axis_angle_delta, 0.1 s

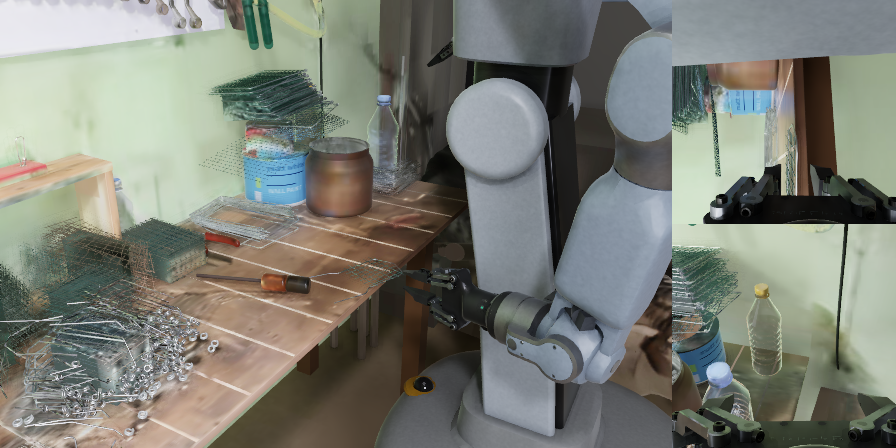R 292 -336 267, 76 21 -61, 26 -97 -1, 103. L 100 165 7, 95 -31 -10, -9 4 -99, 26. Camera -258 987 484, 47 -79 -39, -86 -52 0

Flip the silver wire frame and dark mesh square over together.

left rotation: -0.70 -0.34 -0.63 0.1; gripper: 2.6
